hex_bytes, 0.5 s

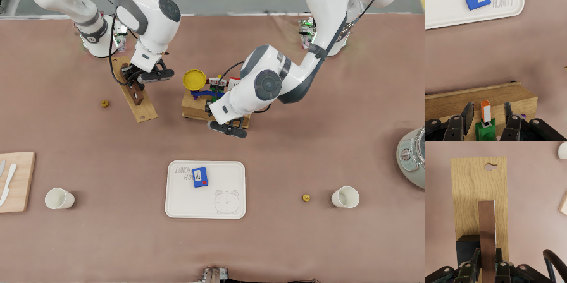R -308 839 530, -53 84 -10, -71 -51 -48, 18. L -4 855 400, -34 92 21, -91 -37 16, 40. Camera 1050, -2 94 33, 100 2 0

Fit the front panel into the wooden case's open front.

46234B51B44A981486FEB8007FD8917F97F4812879
